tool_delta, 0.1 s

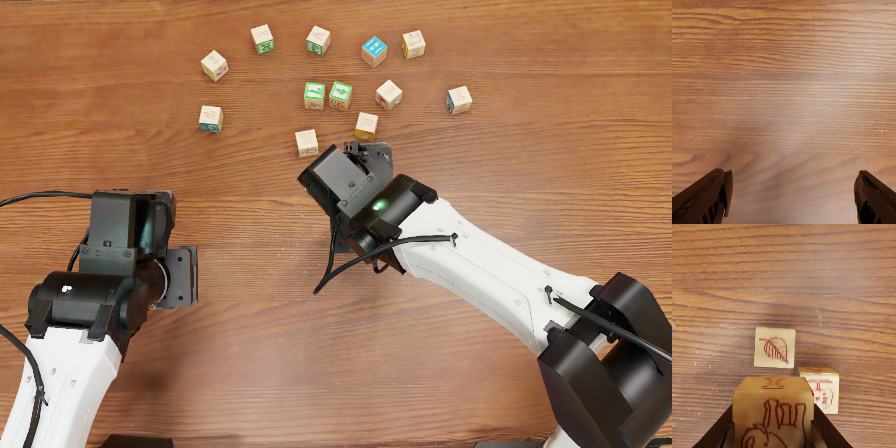R 43 813 292, 0 92 38, 100 -2 6, 30. L -210 769 215, -1 92 40, 100 0 3, 55. Camera 909, 0 94 33, 100 0 0

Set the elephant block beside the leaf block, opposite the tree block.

R483481510500502503488 L500500500500500500501
